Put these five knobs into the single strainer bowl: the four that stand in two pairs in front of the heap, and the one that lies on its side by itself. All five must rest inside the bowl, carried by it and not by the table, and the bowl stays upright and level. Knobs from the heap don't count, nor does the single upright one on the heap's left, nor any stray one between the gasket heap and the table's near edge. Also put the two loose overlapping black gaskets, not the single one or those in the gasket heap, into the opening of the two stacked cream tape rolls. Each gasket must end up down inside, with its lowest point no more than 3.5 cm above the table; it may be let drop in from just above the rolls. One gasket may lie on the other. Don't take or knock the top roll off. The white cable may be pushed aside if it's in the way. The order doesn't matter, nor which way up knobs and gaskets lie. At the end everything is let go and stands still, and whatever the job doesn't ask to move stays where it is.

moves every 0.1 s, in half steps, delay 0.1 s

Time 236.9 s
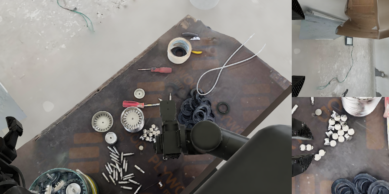C572 R518739277499600499600501502029e595648254 L386689289449557564578500562105e476650189

R501510490
R498508487
R498508487e506502524
R496508486500502500500e507502531
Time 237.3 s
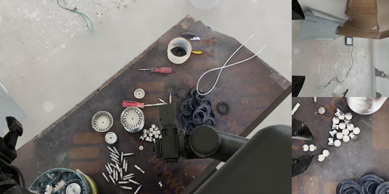C572 R517741274500600499600500502029e596649258 L386689289449557564578500562105e476650189

R500506494
R500502497
hold
hold
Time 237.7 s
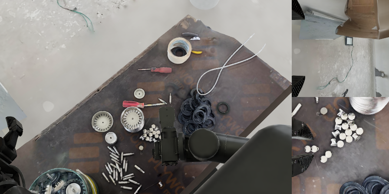C572 R517742274500600500600500502029e597649261 L386689289449557564578500562105e476650189

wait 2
R504508501
R506512503500498500500
R509514502e506500529
R506514503500496500500e506500535
R503514503
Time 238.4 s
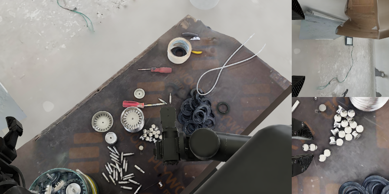C572 R519745274500600500600500503029e598649264 L386689289449557564578500562105e476650189

R500514500
R501510499500498500500
R500504497500498500471e501500523
R499502499500498500471e503500527
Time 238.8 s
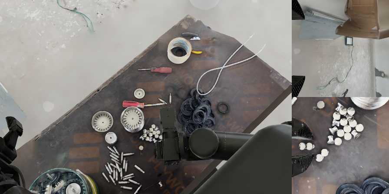C572 R519747274500600499600500504019e598649267 L386689289449557564578500562105e476650189

R500502503500498500481
R501500501500500500486
R503500500500500500486
R503500500501500499486
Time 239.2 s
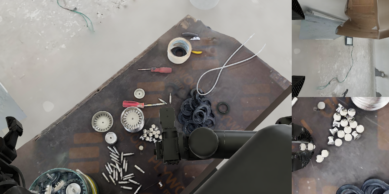C572 R519747274500600500600500505014e598649269 L386689289449557564578500562105e476650189

hold
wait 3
R485462508501490501490
R470424516504482504490
R446414530508472509490
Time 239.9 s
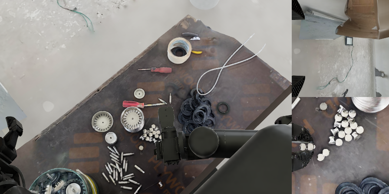C572 R517739276500600501599500511014e597649272 L386689289449557564578500562105e476650189

R441424533508466509490
R434432543510464509490
R429438547510462509490
R432450544509466508490
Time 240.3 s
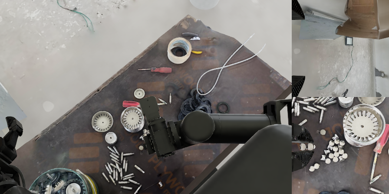C572 R505726282494600506593504536014e593649282 L386689289449557564578500562105e476650189

R436458542509470508490
R451468534507476507490
R452470535509478505490
R447470536507474504490e455486559
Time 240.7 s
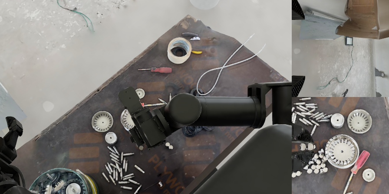C572 R494719289488599509584505553014e584648292 L386689289449557564578500562105e476650189

R449472533506476505490e459484558
R448476540509476505490
R443480537507474504490
R445482534506478505490
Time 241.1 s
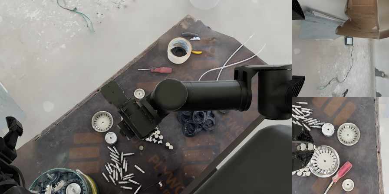C572 R483714296483598511573505568015e576646301 L386689289449557564578500562105e476650189

R445494534507476507490
R442510534507472507490
R448510534507478504490
R456524531507478504490
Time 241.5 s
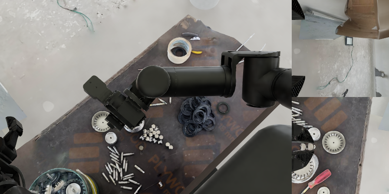C572 R473715302477597512560504580015e566642307 L386689289449557564578500562105e476650189

R456542525506472505490e456476525
R469542523506476503490
R474546520509478502490
R477556514507474504490
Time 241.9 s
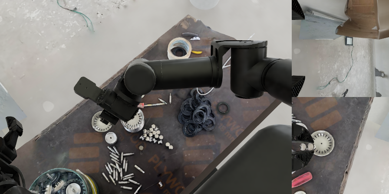C572 R465724307471595512545502589015e559638311 L386689289449557564578500562105e476650189

R482554511506476503490
R487544512504486501490
R488536505501494501490
R490530505
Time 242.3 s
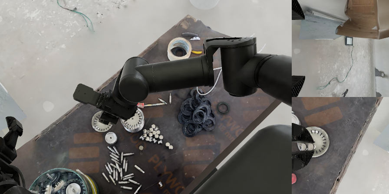C572 R462734309468594511534501594015e554637311 L386689289449557564578500562105e476650189

R492524503500498500490
R493518505
R495514503501498499490
R495512503500496500490
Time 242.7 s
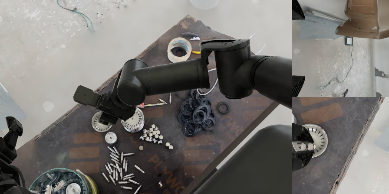C572 R461739310469594511533500594015e551637310 L386689289449557564578500562105e476650189

R492510500
R495512503
R494512500501498501490
R496506502
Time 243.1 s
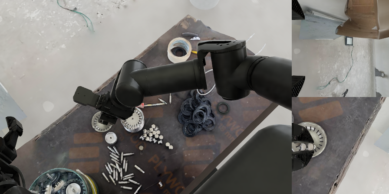C572 R460741310467594510531500595015e549636309 L386689289449557564578500562105e476650189

hold
R496498499
R497498497
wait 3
R499496499500500500514
R499496499500500500514
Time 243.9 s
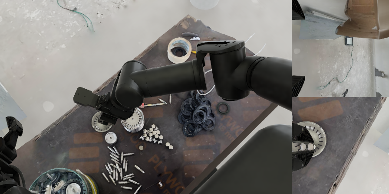C572 R460742310467594511531500595015e549637309 L386689289449557564578500562105e476650189

R499496499500500500511
R500498500500500500505
hold
hold
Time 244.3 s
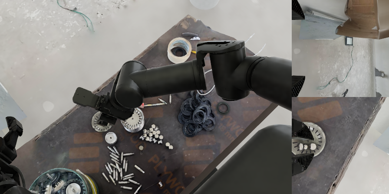C572 R459741310467594511531500595027e550636309 L386689289449557564578500562105e476650189

hold
R511454497497506497500
R519410493495510493500
R526394489495514493500
R540400479492516491500
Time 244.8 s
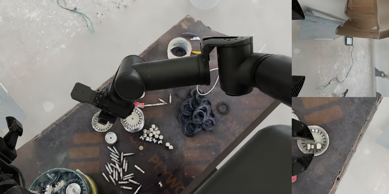C572 R463726309473596511538500592027e554636311 L386689289449557564578500562105e476650189

R554436473491514492500
R557464476494512495500
R566478471494512492500
R539486481496508496500
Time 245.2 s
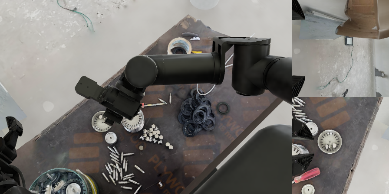C572 R475716303480598509547502588027e563639311 L386689289449557564578500562105e476650189

R540500482497508497500
R559506475497510495500
R573512466494510492500
R544508478495508493500
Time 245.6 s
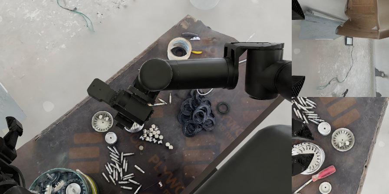C572 R485716299484598508552502585027e572641309 L386689289449557564578500562105e476650189

R544514480497508495500
R555516474497510495500
R572524468495512490500
R544516478494508495500
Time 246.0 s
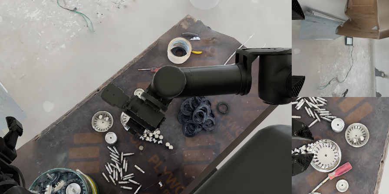C572 R496719294489599506558501581027e579642307 L386689289449557564578500562105e476650189

R543520479494508495500
R554528478495510493500
R566536471495512490500e544496493
R544524480497508495500e527492503
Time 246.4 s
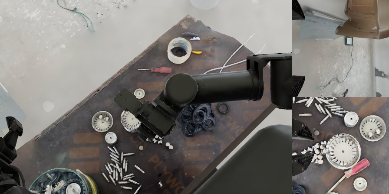C572 R505724290493600504564502577027e586643304 L386689289449557564578500562105e476650189

R540528479497506495500
R546540479495510493500
R555548474495510490500
R542534483498508493500
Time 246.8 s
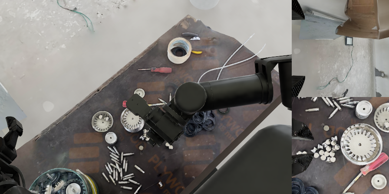C572 R513730286497600501569501573027e591642303 L386689289449557564578500562105e476650189

R530530487498504496500
R525532490
R525532493498502496500
R522526493
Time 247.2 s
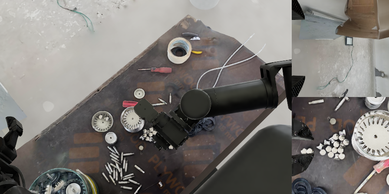C572 R518736284499600500570501571027e594643301 L386689289449557564578500562105e476650189

R515520495
R515518492
R512516495
R512514495500502497500
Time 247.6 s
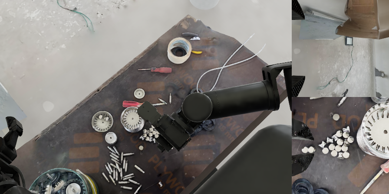C572 R520739283499600500570501571027e594643300 L386689289449557564578500562105e476650189

R512514495
R511514494
R508510494
R505506497
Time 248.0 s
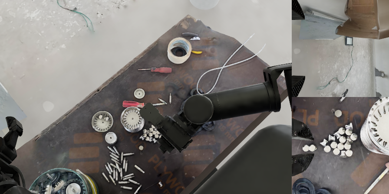C572 R521741283500600500571500570027e595643300 L386689289449557564578500562105e476650189

R503502497
hold
hold
hold
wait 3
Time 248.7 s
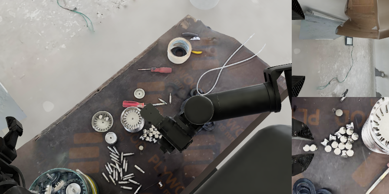C572 R522742283500600500571500570027e595643299 L386689289449557564578500562105e476650189

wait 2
R503508500
R506514500
R507516498500498500500
R504514498
R503514500
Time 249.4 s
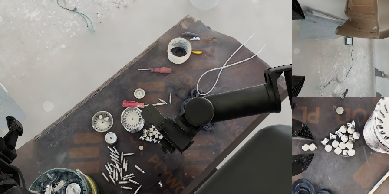C572 R523745282500600500570500571027e595643299 L386689289449557564578500562105e476650189

R500514500500498500500
R499510501
R497504503499498501472
R497502503499498501472
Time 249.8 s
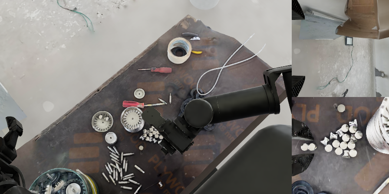C572 R523747282500600500570501572018e594643299 L386689289449557564578500562105e476650189

R500500506500498500482
R500500506501500499485
R500500506501500499485
R500500503500500500485
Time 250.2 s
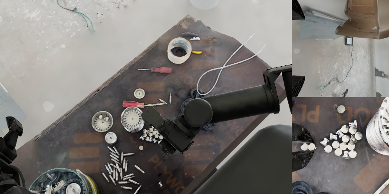C572 R523747282500600500570500572015e594643299 L386689289449557564578500562105e476650189

hold
hold
R499500504
R499500504
R502500504
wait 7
R481456507501498501490
R461410514504498504490
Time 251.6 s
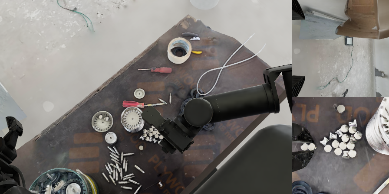C572 R523744283501600500569499572015e594643300 L386689289449557564578500562105e476650189

R432392519506498511490
R427396518506496511490
R415410523506496511490
R399420526508496512490
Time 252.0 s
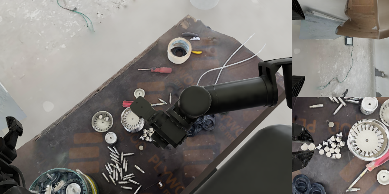C572 R510724287496600505568499574015e590642303 L386689289449557564578500562105e476650189

R406444524506496511490
R417464517503496508490
R429476520503498505490e442494523
R447482512503498505490e458488527
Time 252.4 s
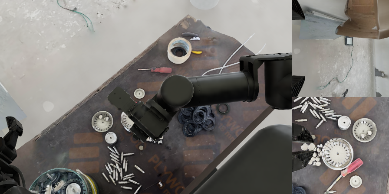C572 R494715292490599508566500575015e579643306 L386689289449557564578500562105e476650189

R446492516504498504490
R437500516503498505490
R423498520505496507490
R446498513
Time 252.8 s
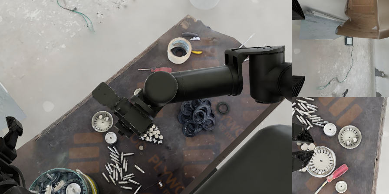C572 R482715296487599511565500576015e570641308 L386689289449557564578500562105e476650189

R448510510502498504490
R441526515503498505490e452488506
R436532518506498505490e444486503
R454520513504498504490
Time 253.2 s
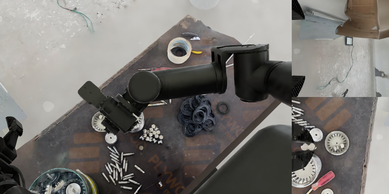C572 R471719300483598513564500577015e561640309 L386689289449557564578500562105e476650189

R462530506503498503490
R458548511504498504490
R458554508504498504490
R469538505
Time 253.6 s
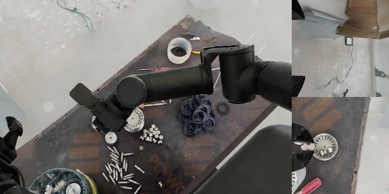C572 R463728302480597516563500578015e553639307 L386689289449557564578500562105e476650189

R477534501501498501490
R479534503
R485532502
R485524502
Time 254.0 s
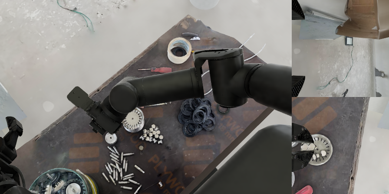C572 R460735303480597516562500578015e547638304 L386689289449557564578500562105e476650189

R486518501501500501490
R489514498
R490512496
R489512498e486492504
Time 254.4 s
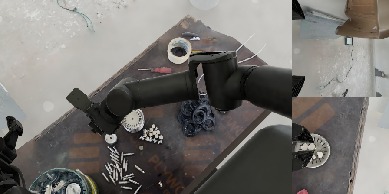C572 R458739303480596517562500578015e544638303 L386689289449557564578500562105e476650189

R489510498e486490504
R489510501
R491508498
R494502497
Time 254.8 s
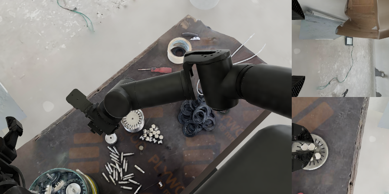C572 R457741304480597517562500578015e541637303 L386689289449557564578500562105e476650189

R494498497
R493498496
R494498495
R494498495
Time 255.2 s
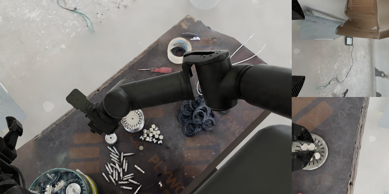C572 R457742304480596517562499578015e541636302 L386689289449557564578500562105e476650189

R494498495
R494498495
R494498495
R496498496
R497498497
hold
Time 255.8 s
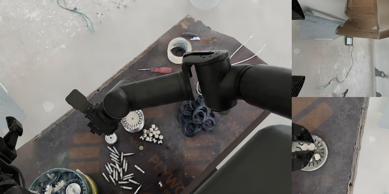C572 R457741303479596517562500578015e541637302 L386689289449557564578500562105e476650189

hold
R499496499500500503514
R499496499500500503513
R504500501500500500511
R504502501501500499505
R504502501
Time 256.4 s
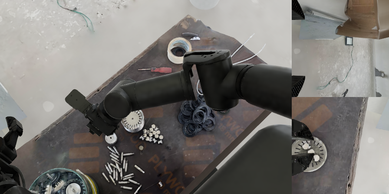C572 R456741304478596517562500579027e542637303 L386689289449557564578500562105e476650189

hold
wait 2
R517462483497502497500
R534422468496504496500
R543414452493504496500
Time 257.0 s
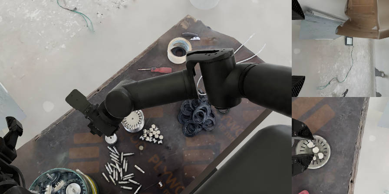C572 R460733301481597517563499577027e546638304 L386689289449557564578500562105e476650189

R553426440491504495500
R555456439491504495500
R552480445493504496500
R554490446493504496500
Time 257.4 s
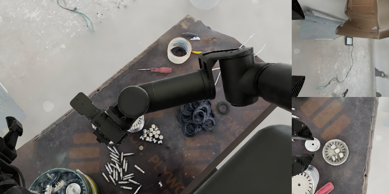C572 R471722290486598513566500575027e557641306 L386689289449557564578500562105e476650189

R532496467494502497500
R532506467496504496500
R543512461496506496500
R556518446494504495500e535508494
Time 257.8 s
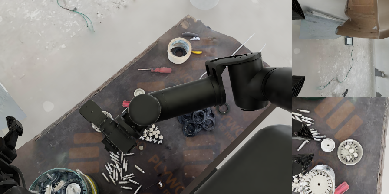C572 R478723282488599510568501573027e563643304 L386689289449557564578500562105e476650189

R536514468e519500503
R534516468496500496500
R543520461496504496500
R555526450495504493500
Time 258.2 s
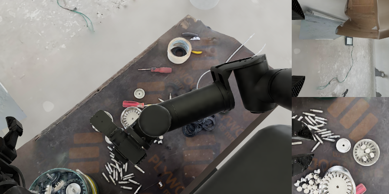C572 R486726275491599508570501572027e567645302 L386689289449557564578500562105e476650189

R536516465496502496500
R534516468496502496500
R542522462496504496500
R555528450495504493500
